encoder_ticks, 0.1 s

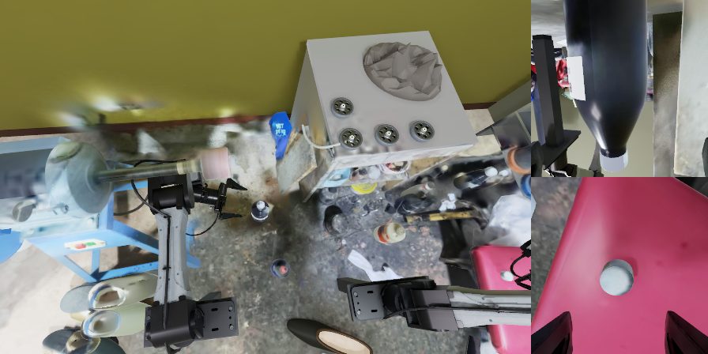R joints -89 137 95 -48 2 -110, 0 -676 293, -3 0 -100, 36 -93 -1, 58. L joints 6 191 121 -73 66 -33, 321 119 132, -22 -94 -24, 97 -23 2, 97. Camera 121 80 1006, 31 -6 -95, -10 -99 3
1032,3611,3132,1502,2073,794,58,2112,4222,3429,1213,2804,1667,97

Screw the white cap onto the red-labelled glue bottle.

1023,3649,3170,1494,2047,775,58,2106,4251,3441,1205,2814,1674,98
